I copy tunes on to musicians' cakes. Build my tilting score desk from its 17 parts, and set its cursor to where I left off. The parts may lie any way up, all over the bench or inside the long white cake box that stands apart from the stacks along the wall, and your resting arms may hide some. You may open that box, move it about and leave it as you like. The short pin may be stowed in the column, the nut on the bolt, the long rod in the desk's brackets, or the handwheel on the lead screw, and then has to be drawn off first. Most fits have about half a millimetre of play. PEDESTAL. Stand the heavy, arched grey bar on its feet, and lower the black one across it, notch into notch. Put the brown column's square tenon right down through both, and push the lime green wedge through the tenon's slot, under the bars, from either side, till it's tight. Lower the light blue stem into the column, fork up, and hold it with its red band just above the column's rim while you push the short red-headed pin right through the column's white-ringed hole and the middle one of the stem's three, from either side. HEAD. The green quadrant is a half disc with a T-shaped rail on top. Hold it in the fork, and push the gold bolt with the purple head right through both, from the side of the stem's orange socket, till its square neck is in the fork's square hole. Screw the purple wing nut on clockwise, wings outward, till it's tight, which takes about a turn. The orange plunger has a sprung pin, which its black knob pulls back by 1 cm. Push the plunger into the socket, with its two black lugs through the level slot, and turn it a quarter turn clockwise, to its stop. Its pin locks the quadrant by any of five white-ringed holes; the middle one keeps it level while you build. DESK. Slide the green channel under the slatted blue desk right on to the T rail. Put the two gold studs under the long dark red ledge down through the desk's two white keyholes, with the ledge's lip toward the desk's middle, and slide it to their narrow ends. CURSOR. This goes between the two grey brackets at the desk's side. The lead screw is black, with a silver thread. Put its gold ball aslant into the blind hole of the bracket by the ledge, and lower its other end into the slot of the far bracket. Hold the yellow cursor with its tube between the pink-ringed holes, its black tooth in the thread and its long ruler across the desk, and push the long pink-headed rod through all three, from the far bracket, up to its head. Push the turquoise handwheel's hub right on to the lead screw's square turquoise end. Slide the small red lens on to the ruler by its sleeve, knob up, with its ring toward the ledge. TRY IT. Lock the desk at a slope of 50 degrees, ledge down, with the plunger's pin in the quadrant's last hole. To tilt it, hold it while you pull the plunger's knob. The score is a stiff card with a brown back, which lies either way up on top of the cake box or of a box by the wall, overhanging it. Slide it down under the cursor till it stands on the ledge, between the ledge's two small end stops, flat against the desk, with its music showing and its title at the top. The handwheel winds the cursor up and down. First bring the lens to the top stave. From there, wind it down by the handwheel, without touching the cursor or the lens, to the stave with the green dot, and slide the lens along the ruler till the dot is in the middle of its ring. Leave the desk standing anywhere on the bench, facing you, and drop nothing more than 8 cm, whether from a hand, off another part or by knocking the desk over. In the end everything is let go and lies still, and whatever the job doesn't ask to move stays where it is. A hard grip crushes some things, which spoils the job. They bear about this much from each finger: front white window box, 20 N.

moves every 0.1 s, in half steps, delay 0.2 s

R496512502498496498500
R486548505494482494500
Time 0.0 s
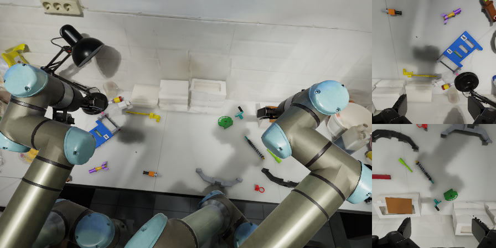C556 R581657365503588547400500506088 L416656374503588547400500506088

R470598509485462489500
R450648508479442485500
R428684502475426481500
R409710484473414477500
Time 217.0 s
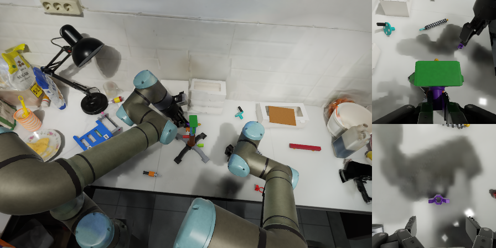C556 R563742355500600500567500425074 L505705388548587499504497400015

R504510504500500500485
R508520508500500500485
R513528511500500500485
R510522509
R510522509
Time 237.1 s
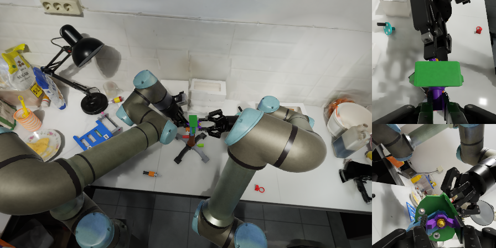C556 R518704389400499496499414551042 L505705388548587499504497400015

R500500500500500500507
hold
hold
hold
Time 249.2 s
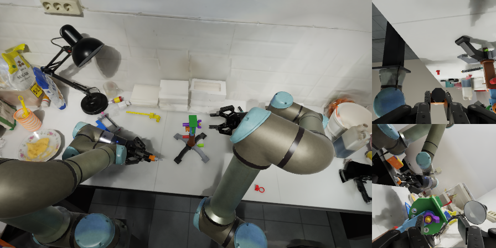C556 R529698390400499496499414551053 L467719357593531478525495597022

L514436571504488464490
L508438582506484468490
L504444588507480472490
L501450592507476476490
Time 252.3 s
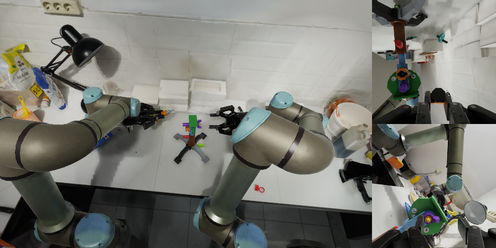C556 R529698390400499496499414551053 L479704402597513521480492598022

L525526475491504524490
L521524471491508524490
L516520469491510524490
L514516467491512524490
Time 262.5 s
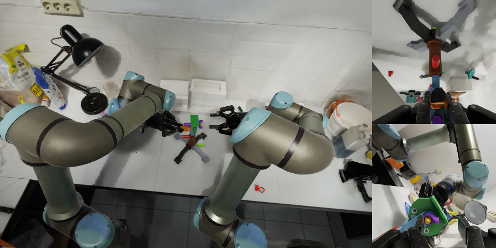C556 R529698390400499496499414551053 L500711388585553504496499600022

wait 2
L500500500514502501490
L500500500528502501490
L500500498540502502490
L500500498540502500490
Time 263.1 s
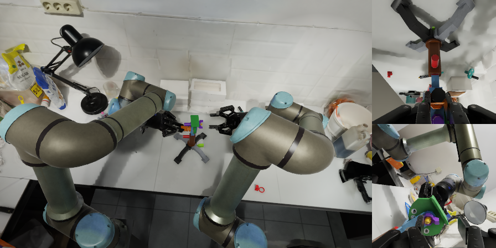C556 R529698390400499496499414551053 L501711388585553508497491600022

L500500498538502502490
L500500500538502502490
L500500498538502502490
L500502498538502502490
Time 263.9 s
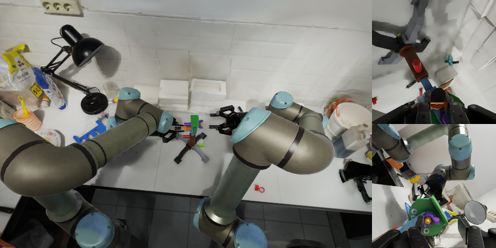C556 R529698390400499496499414551053 L501711388584545531499444583022

L500502498538502502490
L500502498538502502490
L500502500538502500490
L500502500538502502490
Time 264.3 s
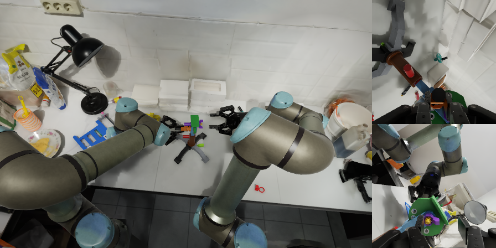C556 R529698390400499496499414551053 L501711388584536540501425566022

L500502500540502502490
L500502498540500502490
L500502498538500502490
L500502498538502502490
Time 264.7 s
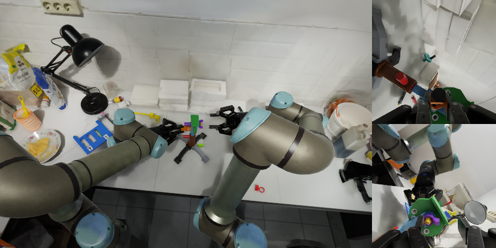C556 R529698390400499496499414551053 L501711388584526547502411546022

L500502500530502503490
L500502500522502501490
L500502500516500501490
L500502500516500501490
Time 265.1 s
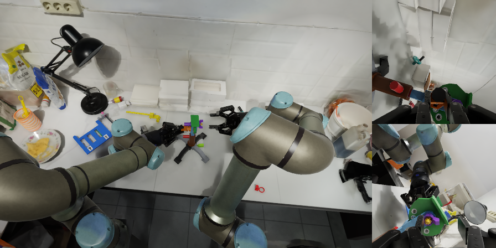C556 R529698390400499496499414551053 L501711388584517551503404527022

L500502500516500501490
L500502500514500501490
L500502500516502501490
L500502500516502501490
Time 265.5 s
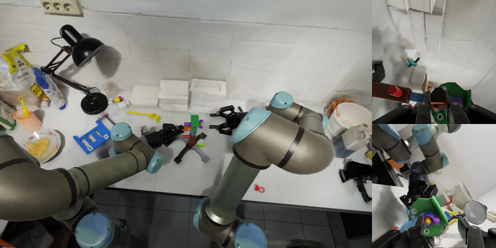C556 R529698390400499496499414551053 L501711388584512552504402517022

L500502500516502499490
L500502498514500499490
L500502500516500501490
L500502500516500501490
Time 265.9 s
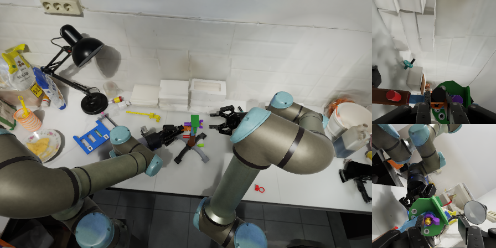C556 R529698390400499496499414551053 L501711388585507552504400507022

L500502500516500501490
L500502498516500501490
L500502500516500501490
L500502500516502501490
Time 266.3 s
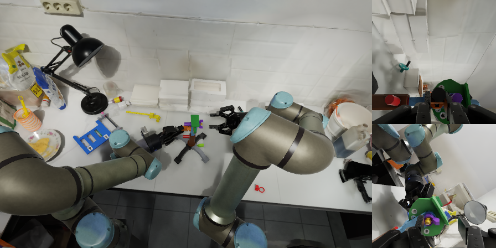C556 R529698390400499496499414551053 L501711388585502553505400497022

L500500500500500500490
L500500500500500500490
hold
hold
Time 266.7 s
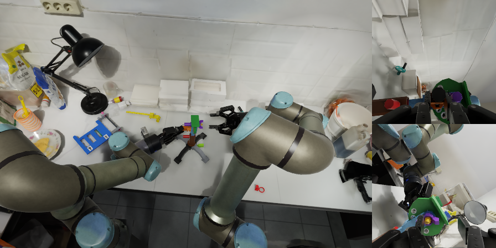C556 R529698390400499496499414551053 L501711388585501553505400494022

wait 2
L496500500
L494500500
L492500500
L490500500
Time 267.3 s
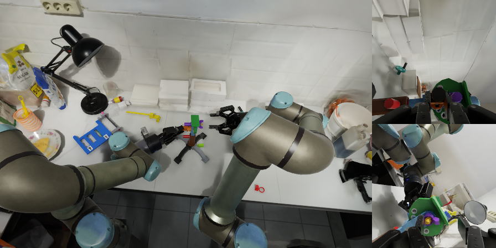C556 R529698390400499496499414551053 L501711388585500553505400492022

L492500500500500500516
L496500500500500500516
L498498500500500500516
L498498500500500500510
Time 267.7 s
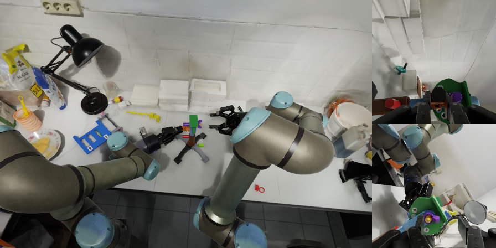C556 R529698390400499496499414551053 L499711388585500552505400492029

L498500498
hold
hold
hold
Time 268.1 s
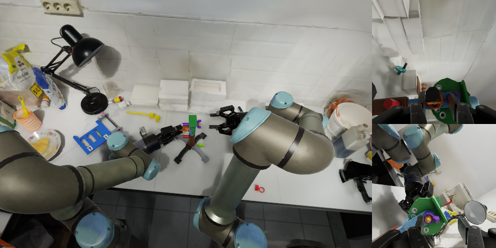C556 R529698390400499496499414551053 L499711388585500552505400492038

L492500496
L486500493
L481500489
L483502489
L483502489
L486500491
L488500491
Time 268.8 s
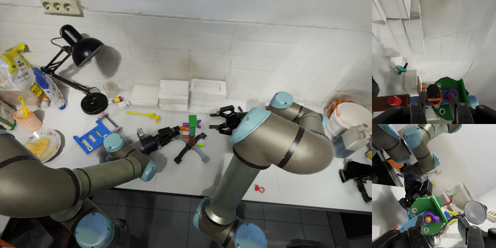C556 R529698390400499496499414551053 L496711386585500552505400492038

L492500494
L492500494500500500496
L492500494
L490500495
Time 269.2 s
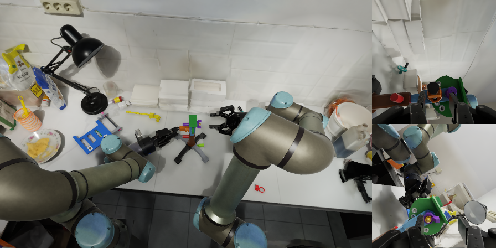C556 R529698390400499496499414551053 L494711385585500552505400492038

L492500494
L492500496
L494500494
L494500496
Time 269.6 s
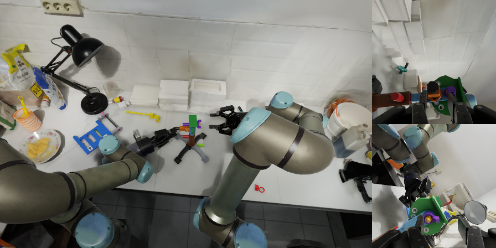C556 R529698390400499496499414551053 L493711384585500553505400492034

L496500496
L494502496
L494502496
L494500496
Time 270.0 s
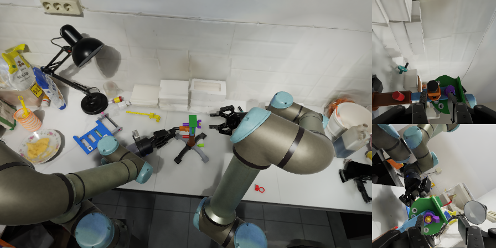C556 R529698390400499496499414551053 L492711383585500553505400492034

L496500496
L496500496
L496500496
L494500496
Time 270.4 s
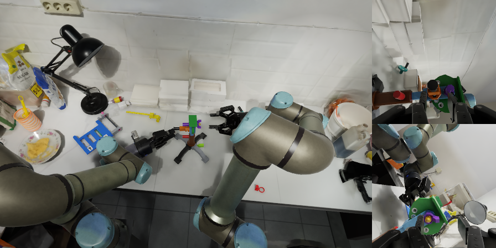C556 R529698390400499496499414551053 L491711383585500553505400492034

L494500496
L494502496
hold
hold
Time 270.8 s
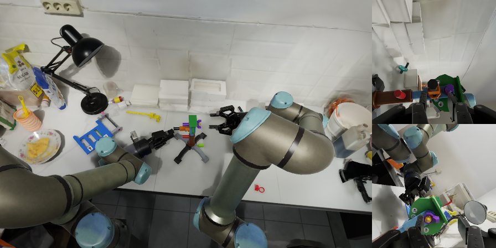C556 R529698390400499496499414551053 L490711382585500553505400492034

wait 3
L500498500
L496494500496504496500
L492488498492506490500
L486480499485510485500
L482476497483514483500
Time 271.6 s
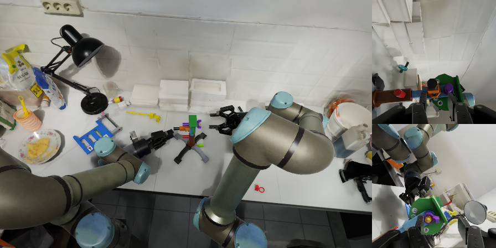C556 R529698390400499496499414551053 L489710382586499551502400494034

L474472495479518481500
L465472490475520481500
L457470486471522481500
L449472483471524483500
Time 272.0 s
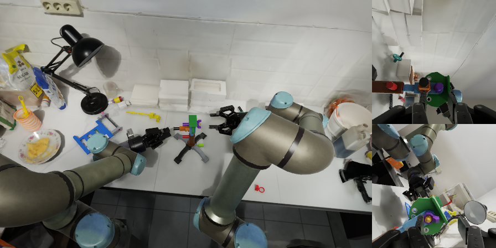C556 R529698390400499496499414551053 L484705380591495542491401507034

L441476477469526486500
L434484471467526490500
L426488468466526494500
L422494464466524498500
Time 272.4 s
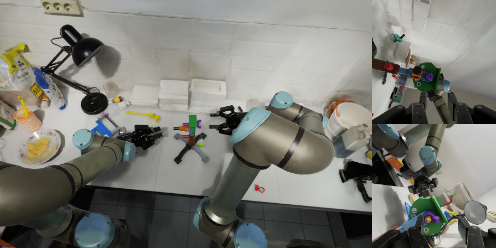C556 R529698390400499496499414551053 L474701376596493528484405529034

L418500460466522502500
L420506456468520504500
L420510456468520506500
L426514458470518507500
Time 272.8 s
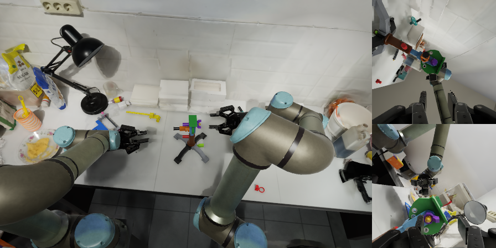C556 R529698390400499496499414551053 L459700369599497515490414550034

L432514461474514509500
L444514467478510509500
L457510474484506507500
L473506485490504504500
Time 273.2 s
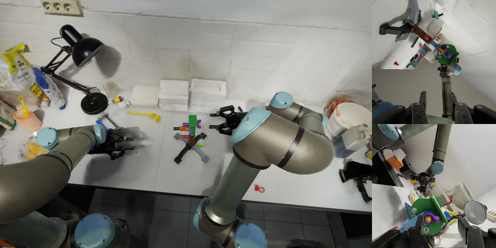C556 R529698390400499496499414551053 L447703361600504505500423564034

L488502495
hold
hold
hold
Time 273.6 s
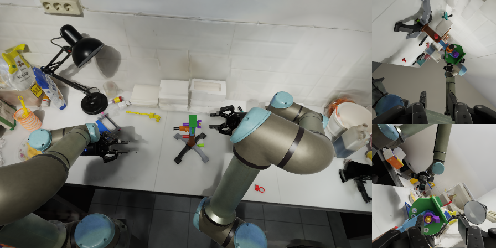C556 R529698390400499496499414551053 L443704359600506503503426567034

hold
L500500500502500500500
L498502500508504502500
L496506500518508503500
L492510498528512505500
L490512498536516506500
L486516499545520510500
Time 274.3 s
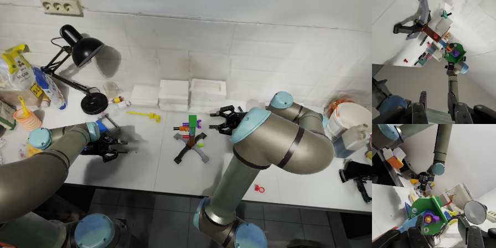C556 R529698390400499496499414551053 L443705359600508500506420560034

L482522501553524511500
L476528501559528511500
L470532503565532511500
L464538506569536511500
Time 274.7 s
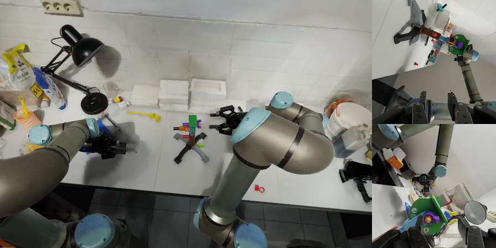C556 R529698390400499496499414551053 L439708359598516489519406530034

L456544510575538510500
L449550517577542512500
L443552523577546512500
L435556529577550512500
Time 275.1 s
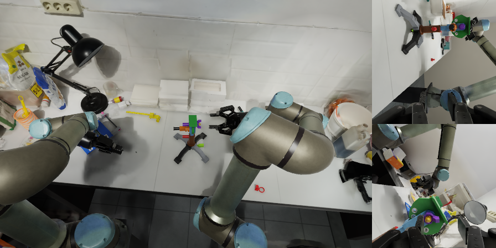C556 R529698390400499496499414551053 L432716361592531477527406480034

L430558536575554512500
L422560542575556514500
L416558548571558515500
L413556554569560515500
